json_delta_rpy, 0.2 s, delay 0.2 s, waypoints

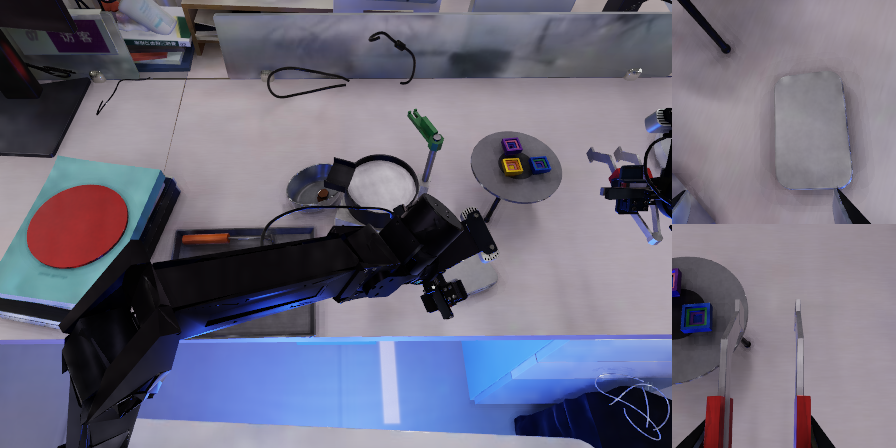R 382 -383 209, 68 3 -73, 5 -100 1, 44. L 318 -139 89, 42 -52 -74, -89 -39 -23, 70. Camera -2 9 722, 51 2 -86, 4 -100 0

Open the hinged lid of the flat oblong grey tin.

{"right": {"position": {"x": -0.3, "y": -0.4, "z": 0.2}, "rotation": {"roll": 0.1, "pitch": 0.3, "yaw": 0.3}, "grip": 0.47}, "left": {"position": {"x": 10.7, "y": -73.6, "z": -29.4}, "rotation": {"roll": -6.1, "pitch": 5.0, "yaw": 0.1}, "grip": 0.87}}
